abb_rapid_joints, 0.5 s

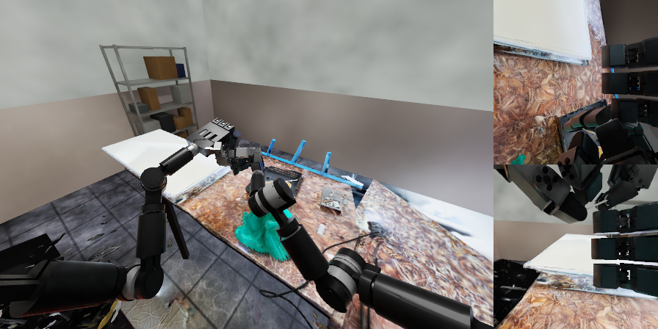R joints 142 -105 -109 -66 -56 58 118, 637 74 239, 8 98 -16, -73 16 67, 16, tips -112 -70 126, -92 -90 122, -69 -108 122, -45 -126 114. L joints -115 -95 -107 106 -49 -50 -119, 629 67 237, 22 -12 -97, 97 0 23, 27, tips -111 67 130, -106 107 116, -77 120 120, -53 137 115. Torso joints 179. Base. Camera 34 1 600, 83 -1 -55, 0 -100 0
T_ROB_R: MoveAbsJ [142.2,-104.9,-109.2,-66.1,-56.3,58.3,118.1], vmax, fine, tool0;
T_ROB_R: g_MoveTo 15.7;
T_ROB_R: Set_thumb [-112.2,-70.4,126.4];
T_ROB_R: Set_index [-91.8,-90.1,121.8];
T_ROB_R: Set_middle [-68.5,-108.5,122.2];
T_ROB_R: Set_ring [-45.4,-125.5,114.3];
T_ROB_L: MoveAbsJ [-115.1,-94.8,-106.5,106.1,-49.1,-50.0,-119.2], vmax, fine, tool0;
T_ROB_L: g_MoveTo 27.5;
T_ROB_L: Set_thumb [-111.1,67.0,129.9];
T_ROB_L: Set_index [-105.9,106.8,116.1];
T_ROB_L: Set_middle [-76.8,119.8,120.4];
T_ROB_L: Set_ring [-52.6,136.7,115.5];
Set_torso [179.1];
Set_base [0.0,0.0,0.0];

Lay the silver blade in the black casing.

T_ROB_R: MoveAbsJ [142.3,-104.7,-109.4,-66.0,-56.1,58.5,118.3], vmax, fine, tool0;
T_ROB_R: g_MoveTo 0.0;
T_ROB_R: Set_thumb [-112.2,-73.0,124.0];
T_ROB_R: Set_index [-86.2,-82.2,114.4];
T_ROB_R: Set_middle [-59.5,-95.2,112.2];
T_ROB_R: Set_ring [-37.2,-112.5,104.5];
T_ROB_L: MoveAbsJ [-115.0,-94.5,-106.5,106.1,-49.1,-49.9,-119.2], vmax, fine, tool0;
T_ROB_L: g_MoveTo 26.3;
T_ROB_L: Set_thumb [-111.3,67.5,129.4];
T_ROB_L: Set_index [-105.9,106.8,115.8];
T_ROB_L: Set_middle [-76.9,119.9,120.1];
T_ROB_L: Set_ring [-52.5,136.7,115.6];
